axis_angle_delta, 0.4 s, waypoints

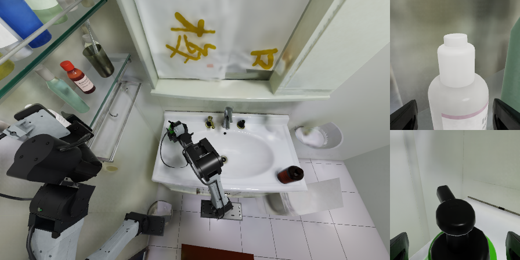R 484 -5 117, 90 43 -5, 43 -90 0, 80. L 272 257 544, 76 65 2, 65 -76 -4, 65. Camera 20 -94 828, 50 -5 -86, -16 -99 -4

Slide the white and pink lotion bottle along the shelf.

right position: 0.3 0.0 -0.6; rotation: -0.39 0.91 0.15 0.9; gripper: 8.0
left position: 0.7 -0.5 0.0; rotation: -0.55 -0.43 -0.71 2.0; gripper: 6.0
